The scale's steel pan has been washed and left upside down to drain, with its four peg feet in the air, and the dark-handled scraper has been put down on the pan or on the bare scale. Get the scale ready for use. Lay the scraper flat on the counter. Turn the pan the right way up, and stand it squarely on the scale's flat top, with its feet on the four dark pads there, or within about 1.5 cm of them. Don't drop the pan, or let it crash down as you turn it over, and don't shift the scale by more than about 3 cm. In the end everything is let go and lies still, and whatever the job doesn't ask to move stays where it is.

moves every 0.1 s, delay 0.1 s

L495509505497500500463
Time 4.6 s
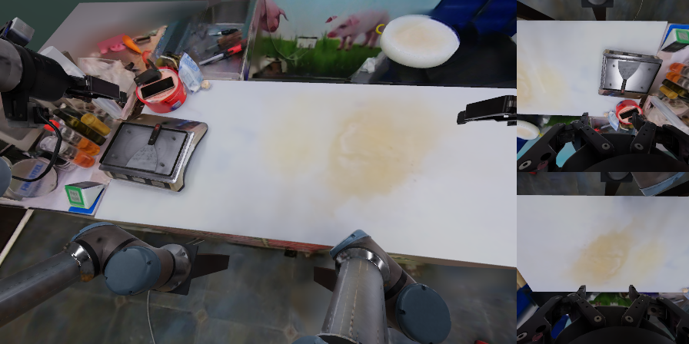C566 R604588315505588548401499511087 L402583339507586550401502512087

L491518510495501501463
L482535520490501502463
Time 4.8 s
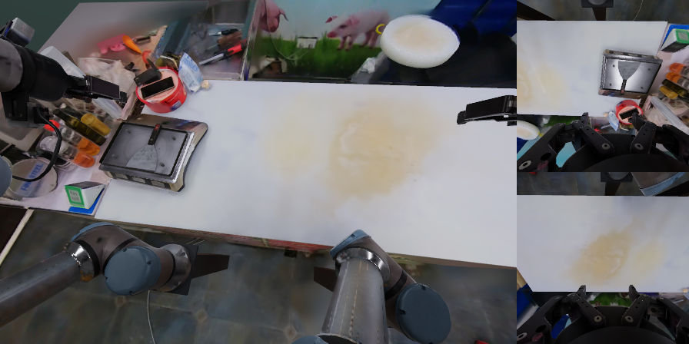C566 R604588315505588548401499511087 L402584339507587549401502512087

L475550528486502503490
L468563535482502503476
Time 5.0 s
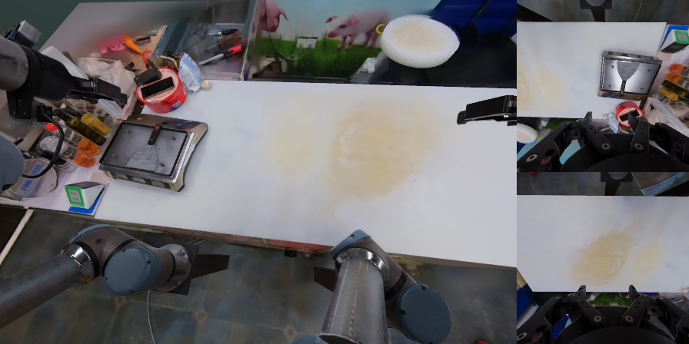C566 R604588315505588548401499511087 L400588342507589545401501513060

L464572540479502504491
L461577543478502504500
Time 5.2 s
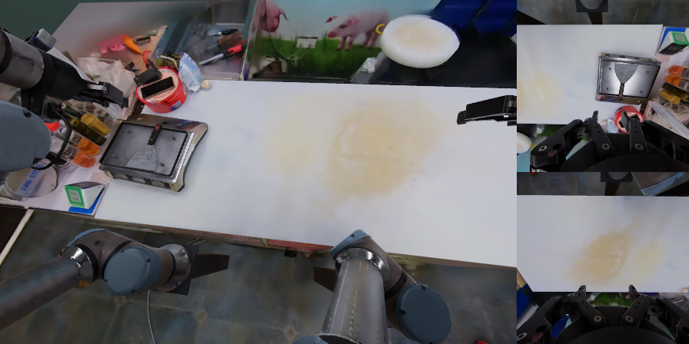C566 R604588315505588548401499511087 L395599347505593536401500514050

L459578544477503504500
L458580544477503504500
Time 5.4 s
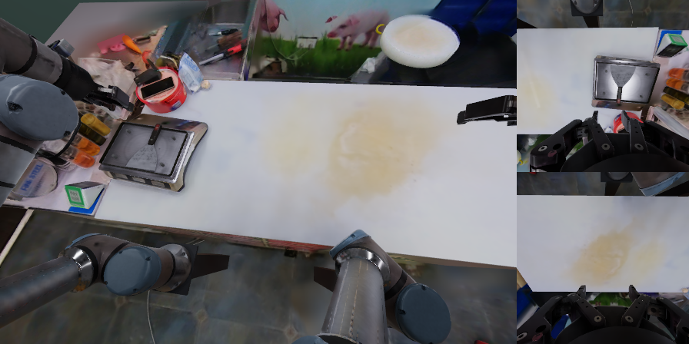C566 R604588315505588548401499511087 L391606351504596529401500514050

L458581544477503503500
L462584540479502503500
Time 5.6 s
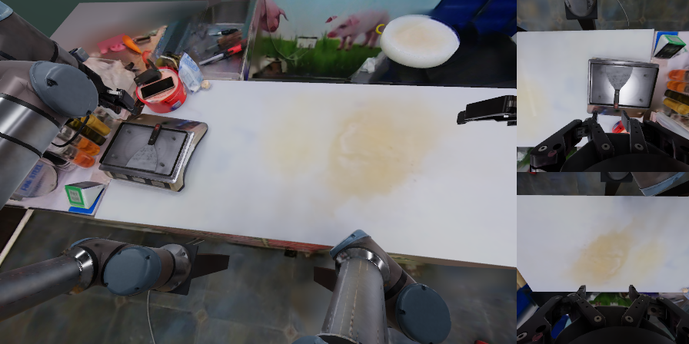C566 R604588315505588548401499511087 L386615357503598519401500516050

L466588537481502503500
L474587528485501502500
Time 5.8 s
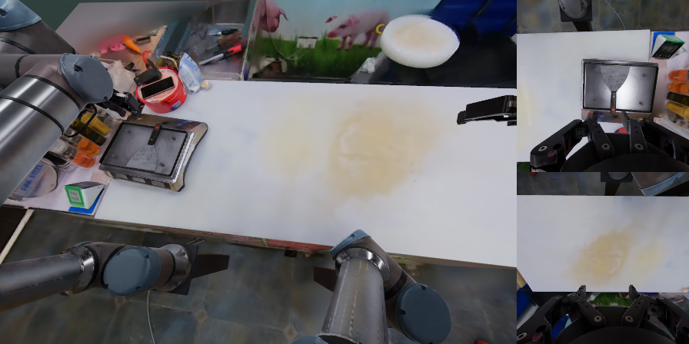C566 R604588315505588548401499511087 L381626361502599510401500516050

L481585521490501502500
L488571513494501501500
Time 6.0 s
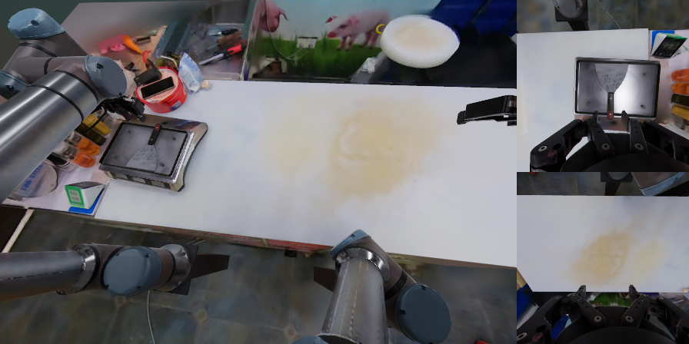C566 R604588315505588548401499511087 L379636365501600505401500517050

L492559507496501501500
L496540503
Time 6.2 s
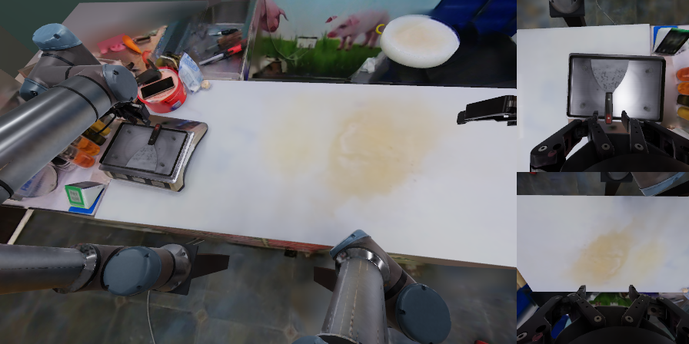C566 R604588315505588548401499511087 L377646366500600502402500517050

L498525501
L499514500
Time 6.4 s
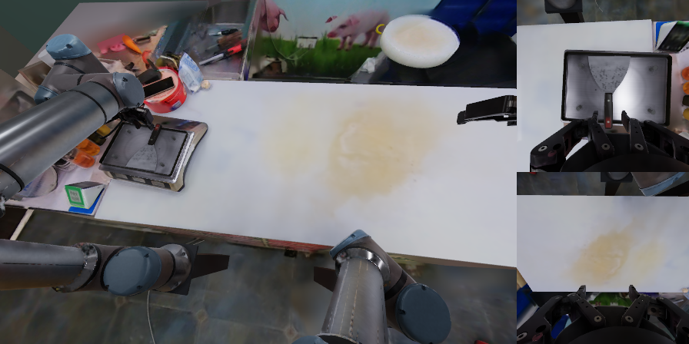C566 R604588315505588548401499511087 L377649367500600501402500518050

L499507500
L499504500
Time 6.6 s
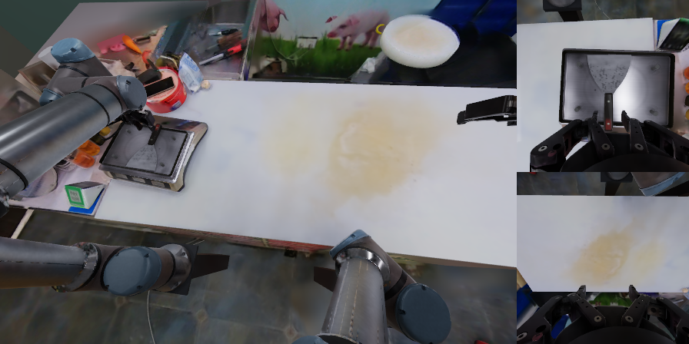C566 R604588315505588548401499511087 L377650367500600501402500518050

hold
hold
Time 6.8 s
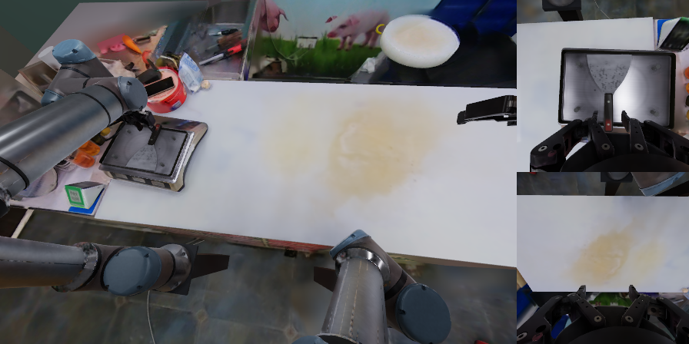C566 R604588315505588548401499511087 L377651367500600501402500518050

hold
hold
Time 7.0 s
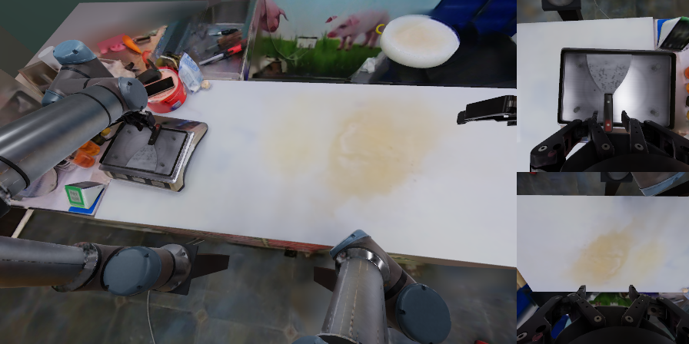C566 R604588315505588548401499511087 L377651367500600501402500518050

hold
L499508495501500500500
L499517490502500501500
L498525488
L498529487
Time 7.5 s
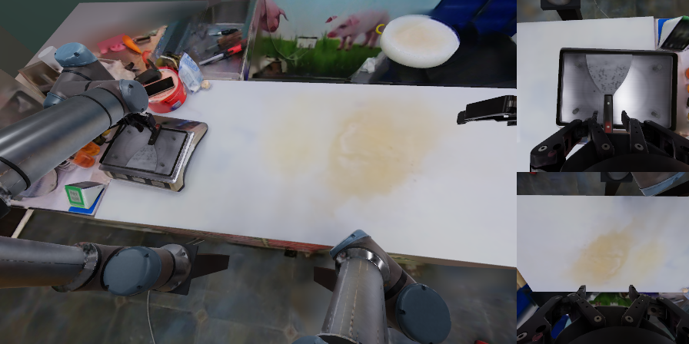C566 R604588315505588548401499511087 L376654365500600502402499518050

L499528490
L500525493501500501500
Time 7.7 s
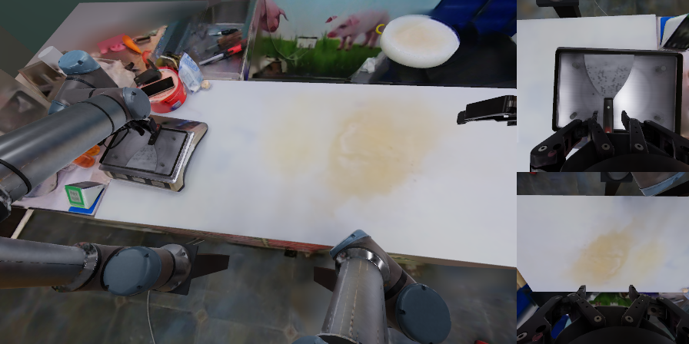C566 R604588315505588548401499511087 L376657364499600502402499518050

L500518496
L501512498
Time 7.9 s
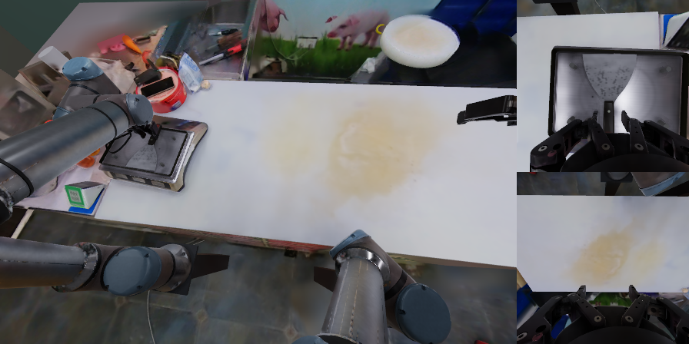C566 R604588315505588548401499511087 L376660363499600503402498518050

L501507499
L501504500
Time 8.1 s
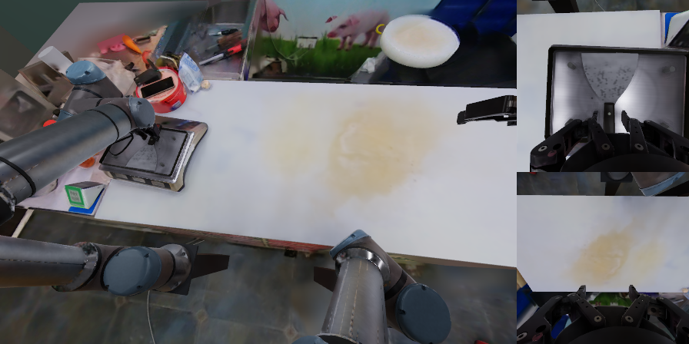C566 R604588315505588548401499511087 L376661363499600503402498518050

L501502500
hold
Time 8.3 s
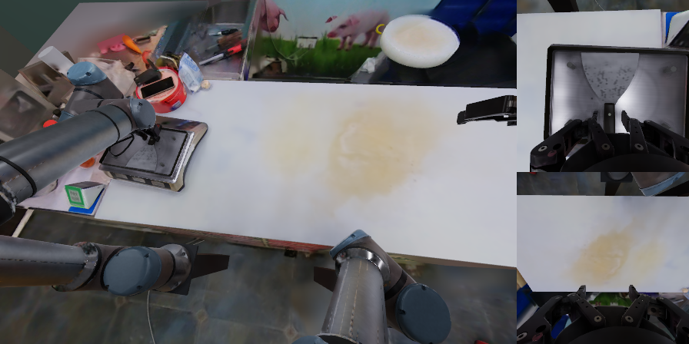C566 R604588315505588548401499511087 L376662363499600503402498518050

hold
hold
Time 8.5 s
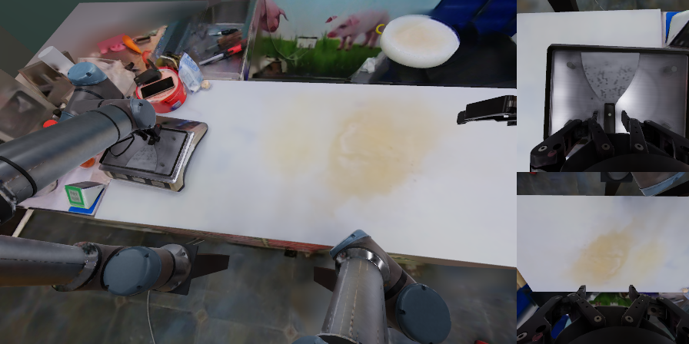C566 R604588315505588548401499511087 L376662363498600503402498518050

hold
L500500500500500500460
L500500500500500500460
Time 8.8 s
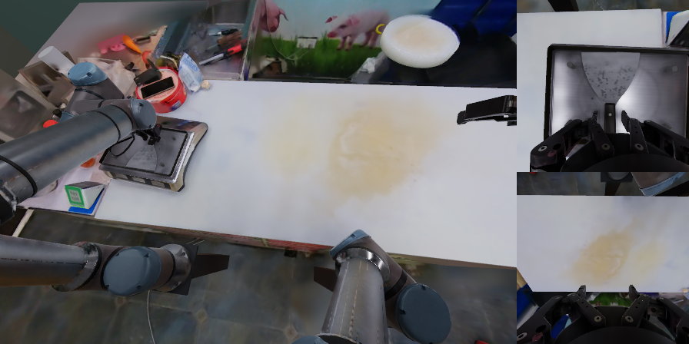C566 R604588315505588548401499511087 L376662363498600503402498518050

L500500500500500500460
hold
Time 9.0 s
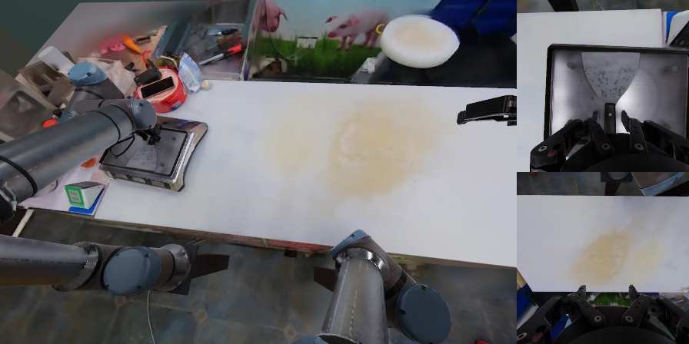C566 R604588315505588548401499511087 L376662363498600503402498518038

L500500500500500500463
L500500500500500500476
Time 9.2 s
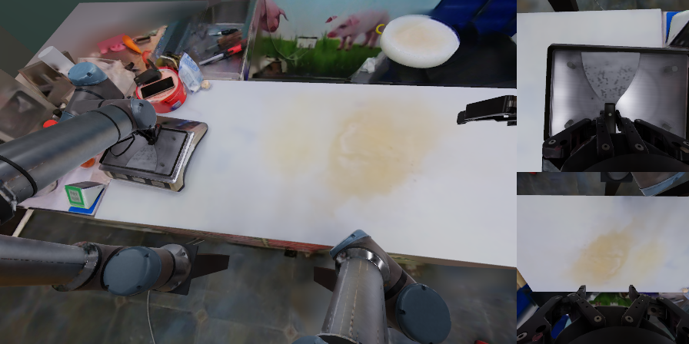C566 R604588315505588548401499511087 L376662363498600503402498518025

L500500500500500500476
L500500500500500500476
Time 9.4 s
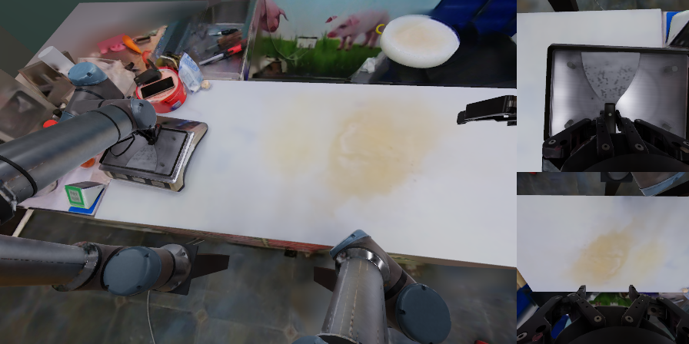C566 R604588315505588548401499511087 L376662363498600503402498518025

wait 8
L501488500
L502477500
L517467491500498500490
L533460483501496500490
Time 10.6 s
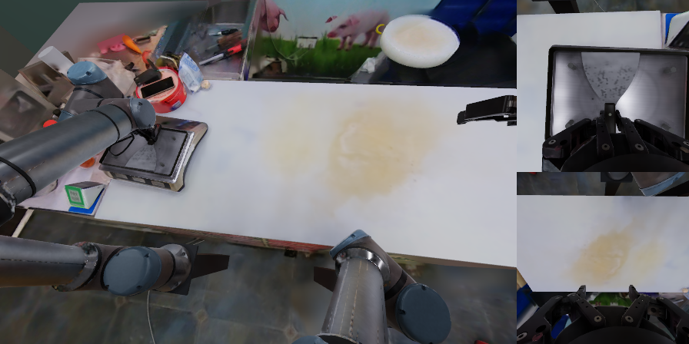C566 R604588315505588548401499511087 L376659362498600502402498518025

L553469471500493500490
L568479462500490500490
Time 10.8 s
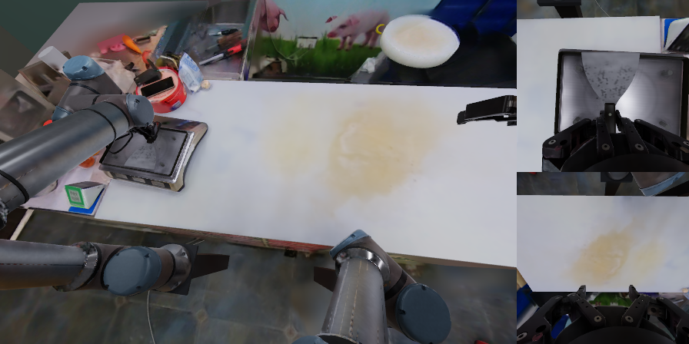C566 R604588315505588548401499511087 L383653359498600503401498515025

L578491454499488499490
L584498450499487499490
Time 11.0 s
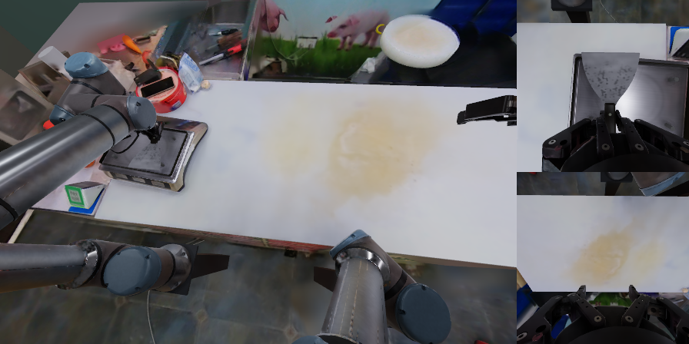C566 R604588315505588548401499511087 L390652356498600503401498511025

L586501448499487499490
L588503447499487499490
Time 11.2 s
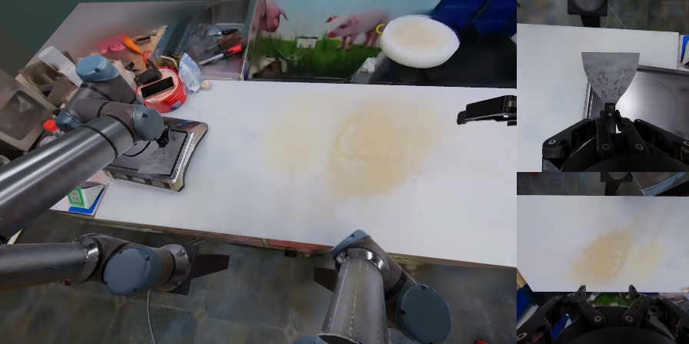C566 R604588315505588548401499511087 L400652350499600502400499506025

L587509448499487499490
L586514448499487499490
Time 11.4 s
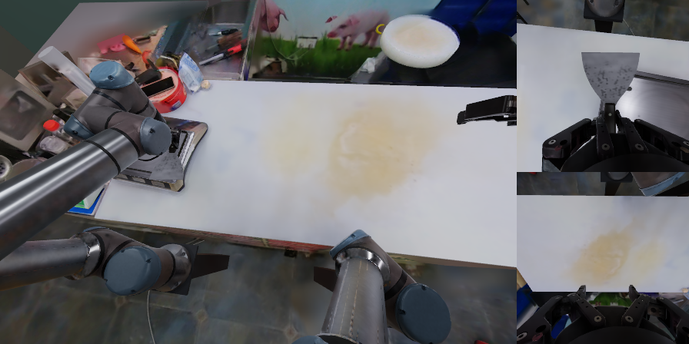C566 R604588315505588548401499511087 L411652344499600502400499500025

L573535456499489499490
L561554463499491499490
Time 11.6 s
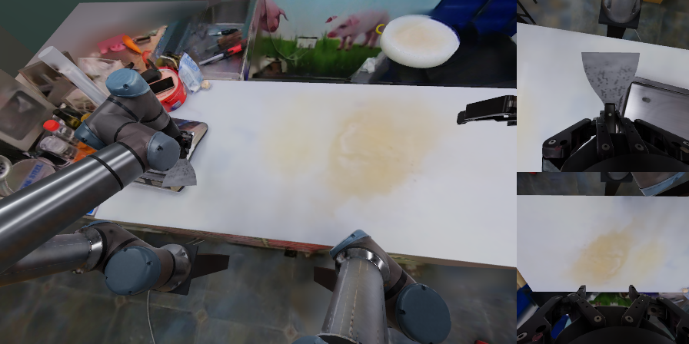C566 R604588315505588548401499511087 L421655338499600501400499495025

L541571475499494499490
L525582484499496500490
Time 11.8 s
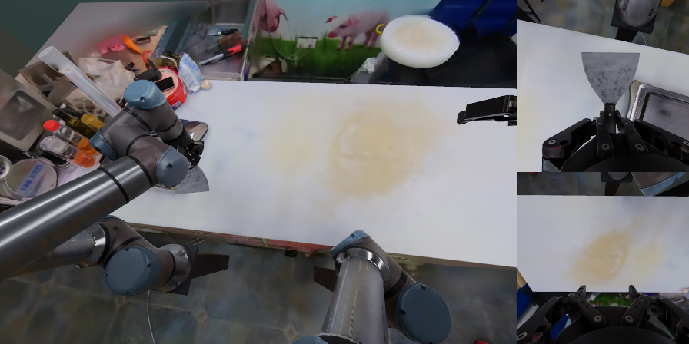C566 R604588315505588548401499511087 L428662334500600501400500492025

L513577491
L506568495
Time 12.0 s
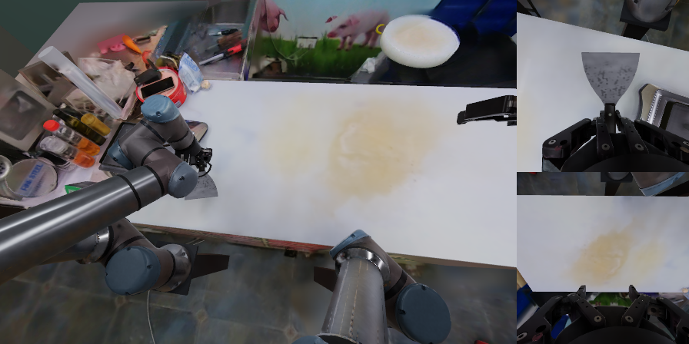C566 R604588315505588548401499511087 L431672332500600500400500490025

L502553497
L501540498
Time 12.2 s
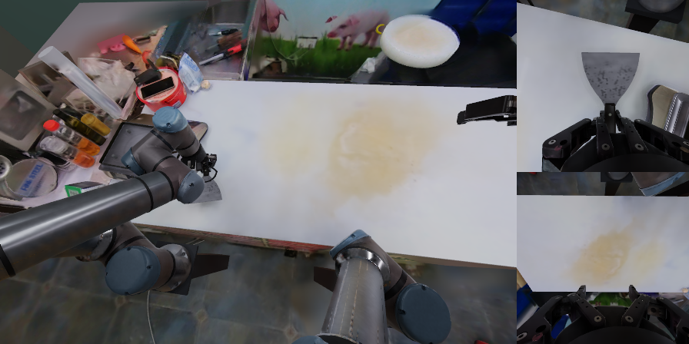C566 R604588315505588548401499511087 L431680332499600500401499490025

L500526499
L500515499
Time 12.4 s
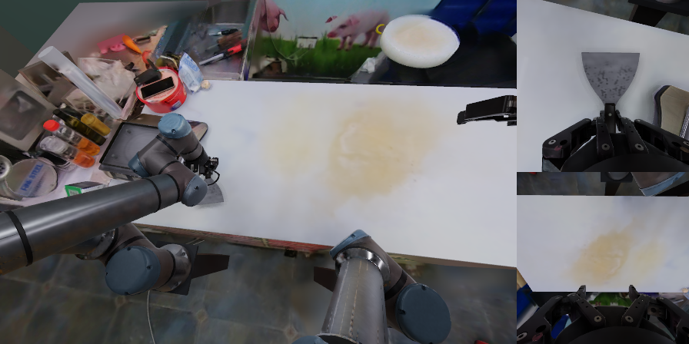C566 R604588315505588548401499511087 L431685332499600500401499490025

L500508499
L500504500
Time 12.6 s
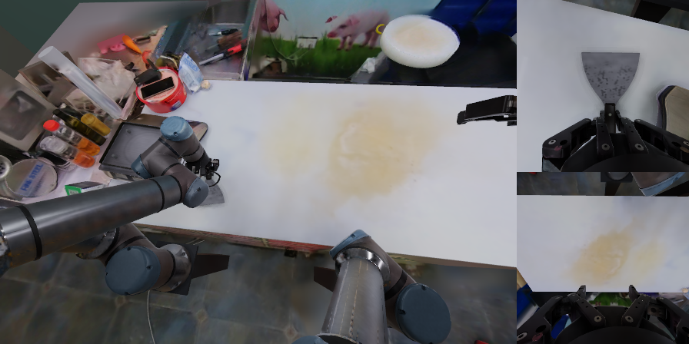C566 R604588315505588548401499511087 L431686331499600500401499490025

hold
hold
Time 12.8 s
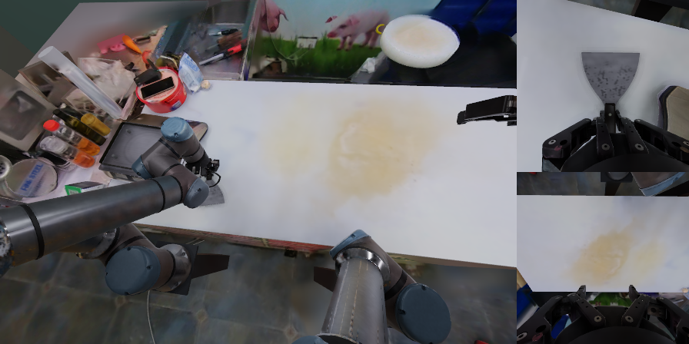C566 R604588315505588548401499511087 L431686331499600500401499490025

hold
L500500500500500499520
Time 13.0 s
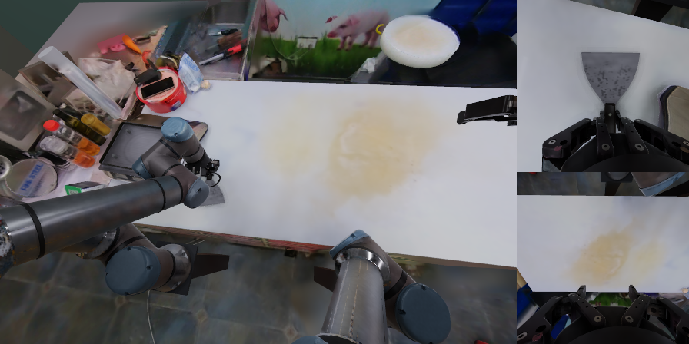C566 R604588315505588548401499511087 L431686332499600500401499490025

L500500500500500500520
L500500500500500500520
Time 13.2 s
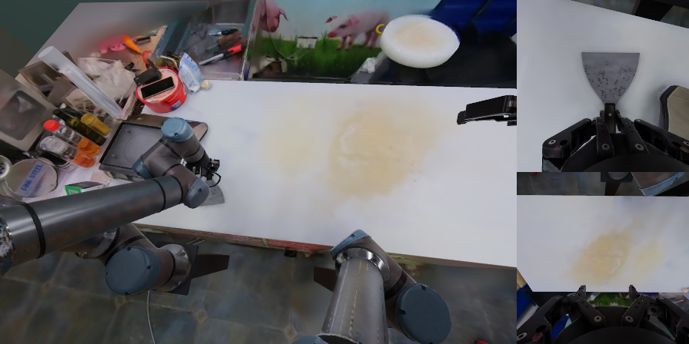C566 R604588315505588548401499511087 L431686332500600500401500490025

L500499500500500500520
L500499500500500500515
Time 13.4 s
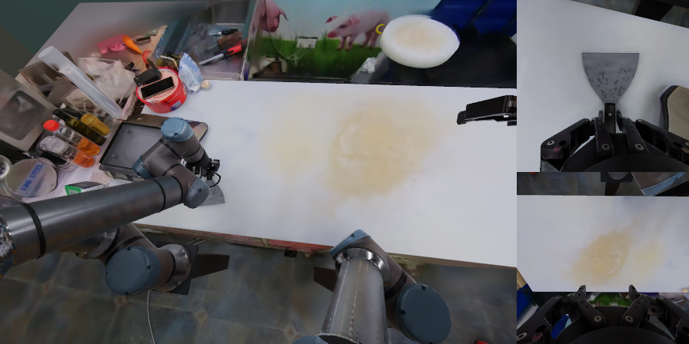C566 R604588315505588548401499511087 L431686332500600500401500490044

hold
hold
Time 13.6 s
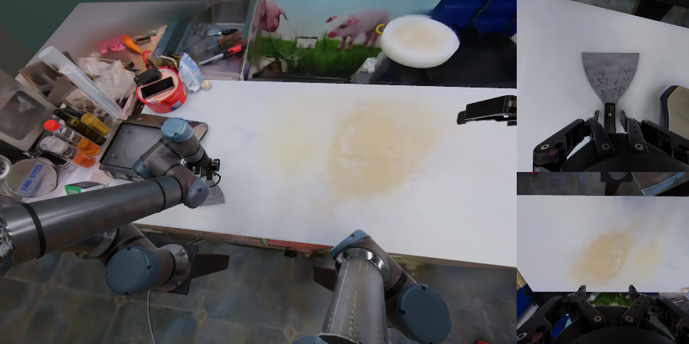C566 R604588315505588548401499511087 L431686331500600500401500490045

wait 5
L500488500
L500475500
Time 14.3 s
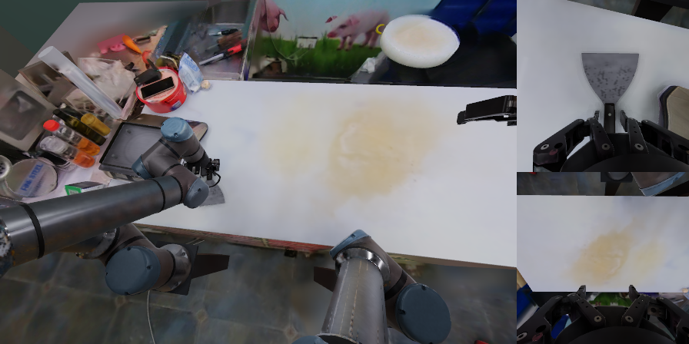C566 R604588315505588548401499511087 L431685331500600500401500490045

L500452500
L500432500
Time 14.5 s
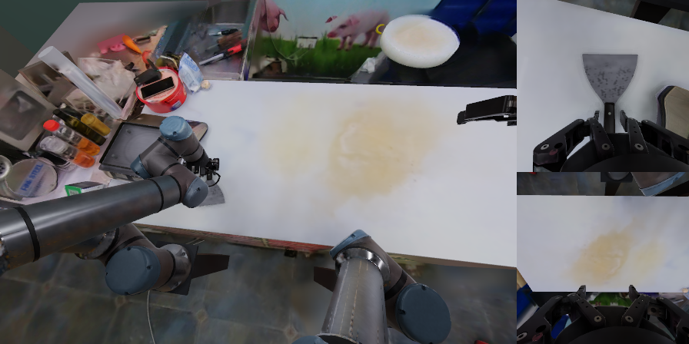C566 R604588315505588548401499511087 L431683332500600500401500490045

L499414500500499500500
L497403499500497500500
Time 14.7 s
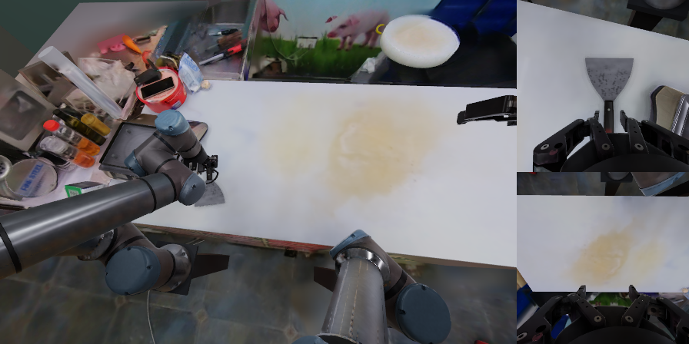C566 R604588315505588548401499511087 L432674332500600500401500490045

L482411499501484500500
L467422499501471500500
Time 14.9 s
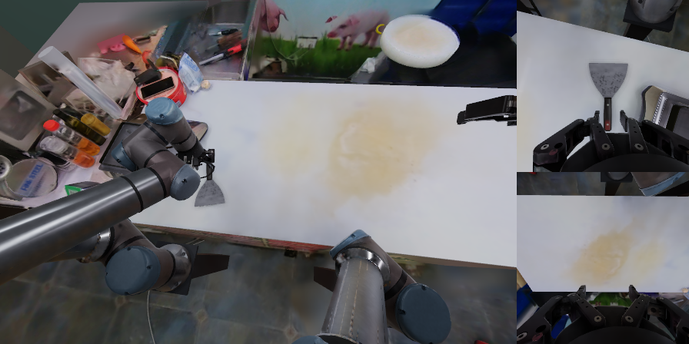C566 R604588315505588548401499511087 L431662332500600500401500488045

L453444500502458500500
L443463501502449500500
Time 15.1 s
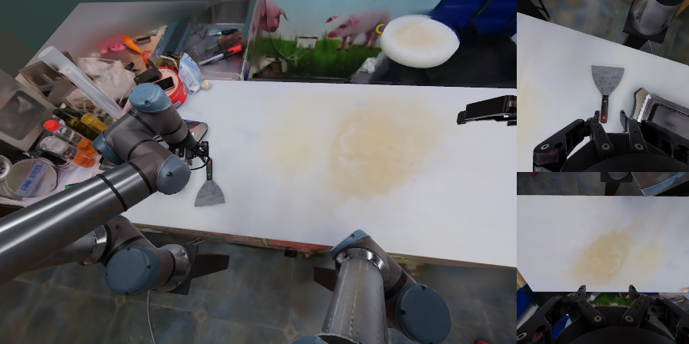C566 R604588315505588548401499511087 L425652332500600501405500470045

L438477501502444500500
L436485501502441499500
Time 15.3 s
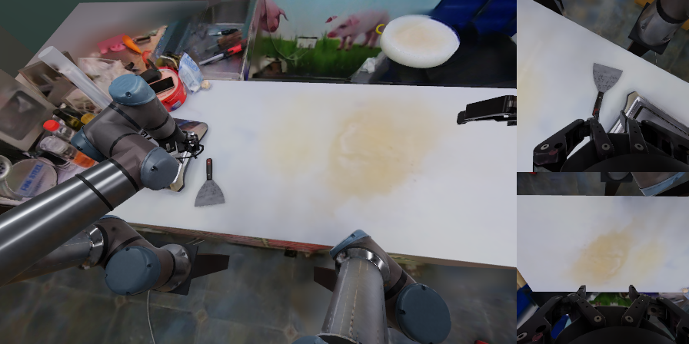C566 R604588315505588548401499511087 L420649332499600501411500454045

L434490501502440499500
L434491502502439500500
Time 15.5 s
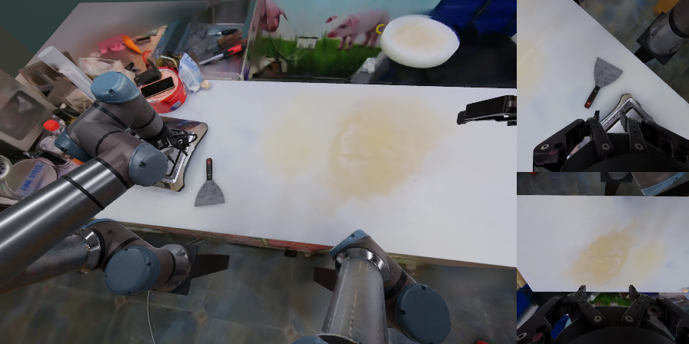C566 R604588315505588548401499511087 L412647332499600502425501434045

L436495502502442500500
L439498502502444500500
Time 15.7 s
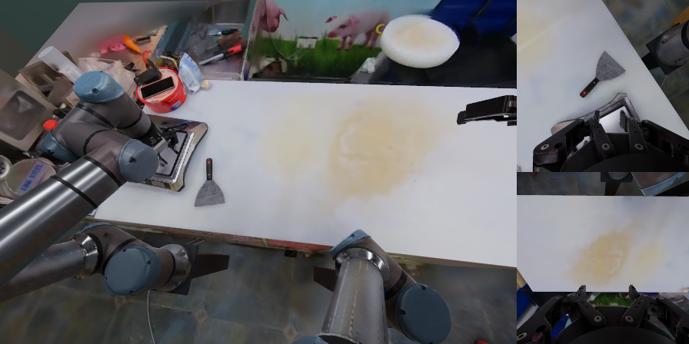C566 R604588315505588548401499511087 L402646332499600503449502414045

L454508501502458500500
L467518501501470500500
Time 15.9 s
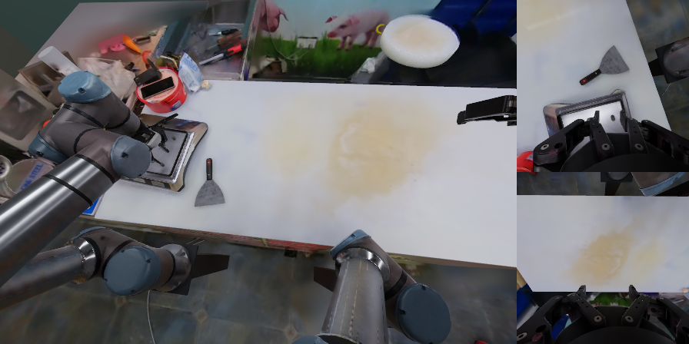C566 R604588315505588548401499511087 L396647333498600504468503405045

L480518501501482500500
L489516500500491500500
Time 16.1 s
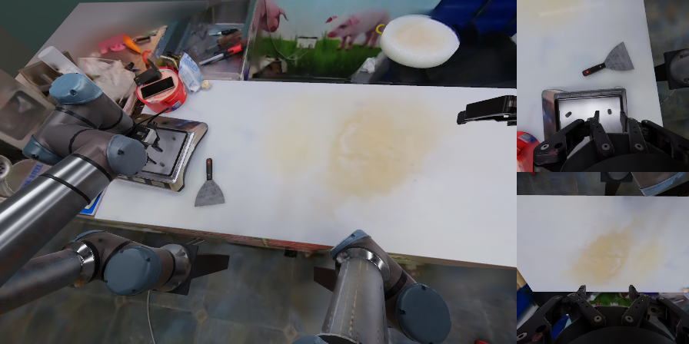C566 R604588315505588548401499511087 L394648333498600504475503403045

L494510500500495500500
L497506499
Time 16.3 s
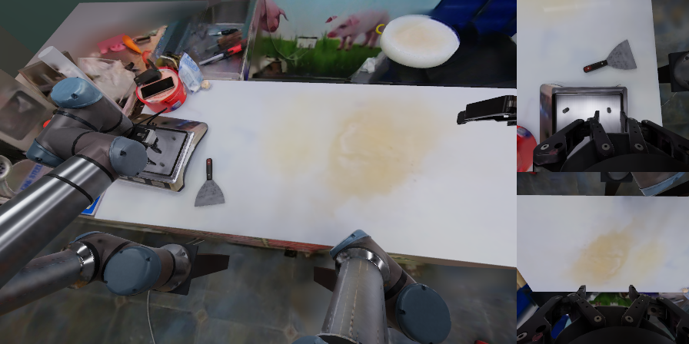C566 R604588315505588548401499511087 L393650333498600504478503402045

L499504499
L499503499
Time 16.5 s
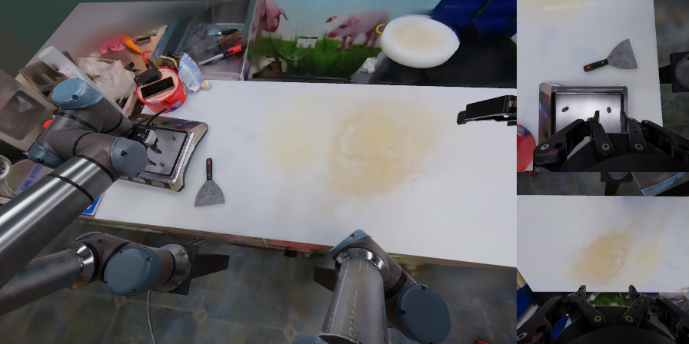C566 R604588315505588548401499511087 L392650333498600504479503402045

L500502499
hold
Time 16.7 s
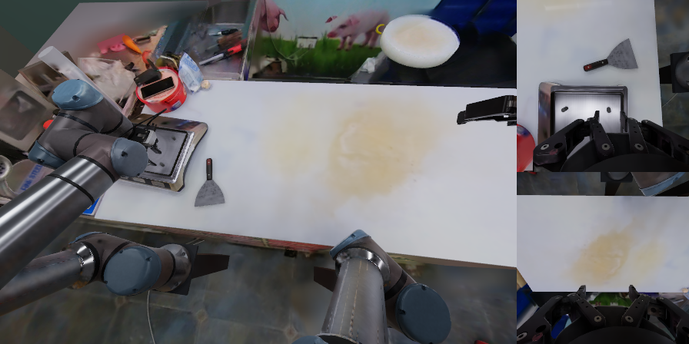C566 R604588315505588548401499511087 L392651333498600504479503402045

hold
hold
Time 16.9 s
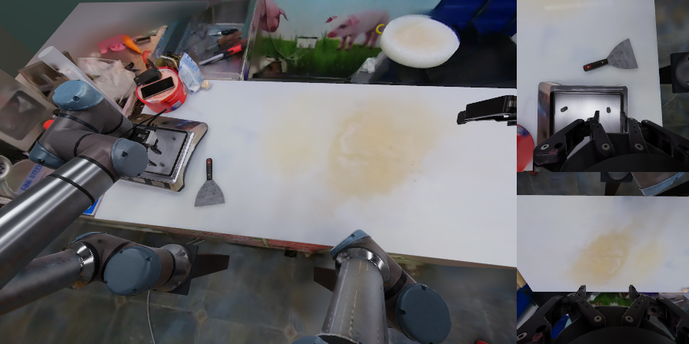C566 R604588315505588548401499511087 L392651333498600504479503402045

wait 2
L499510501
L498521501499501500500
L497530502
L497535502
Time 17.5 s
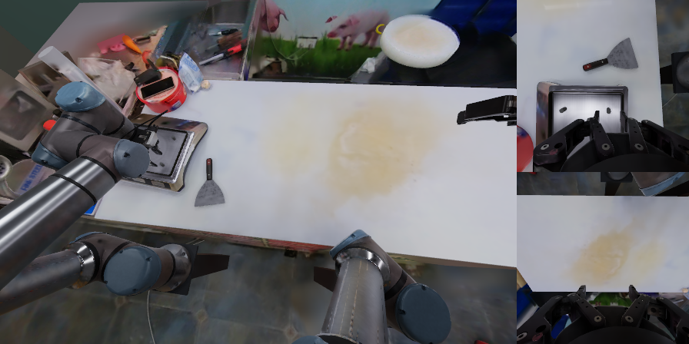C566 R604588315505588548401499511087 L392654333498600503479503402045

L497533501
L498529501
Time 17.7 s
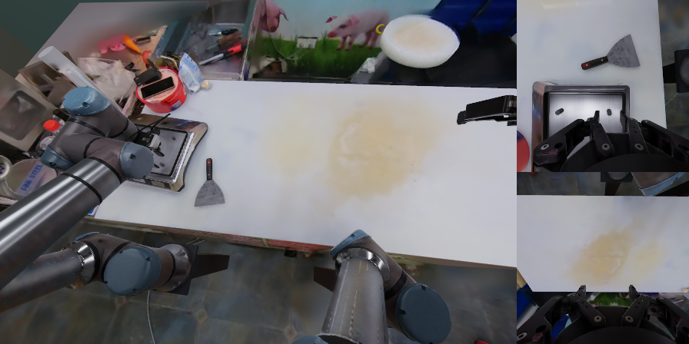C566 R604588315505588548401499511087 L392658333498600503479502402045

L499520500
L499513500
